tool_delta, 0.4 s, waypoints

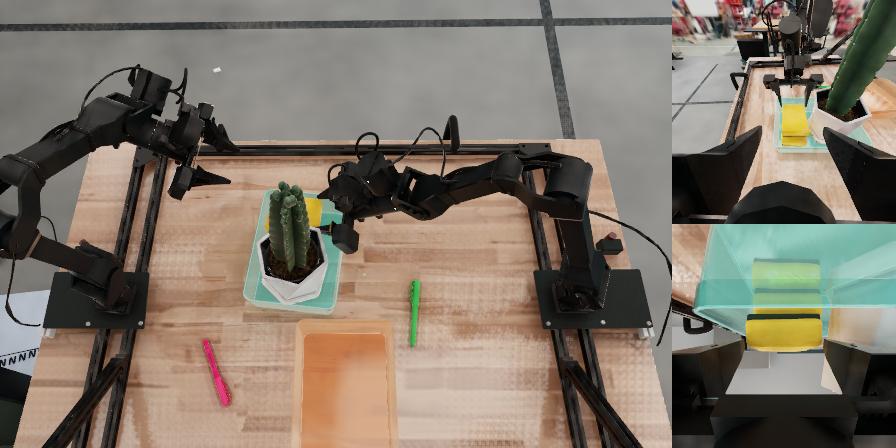R -52 919 484, -85 52 9, -11 -1 -99, 73. L -221 797 525, 86 49 -13, -15 0 -99, 67. Camera 1010, -2 90 45, 100 2 0

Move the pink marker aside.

R507530419500500500507 L462595526475465509468
